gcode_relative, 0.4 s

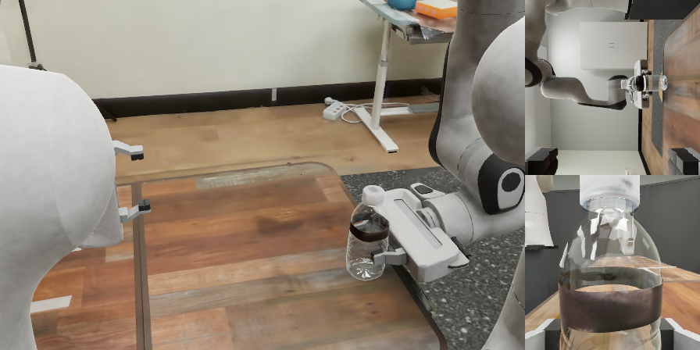R 359 -222 82, -3 99 -13, 100 2 -3, 60. L 423 126 210, 1 -100 0, 0 0 -100, 78. Camera -279 96 636, 83 -18 -52, -22 -98 0

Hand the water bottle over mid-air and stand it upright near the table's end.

T1 G91 G1 X0.3 Y-0.2 Z-11.2 A0.2 B0.0 C-0.1 S53.3
T2 G91 G1 X0.0 Y-0.5 Z0.0
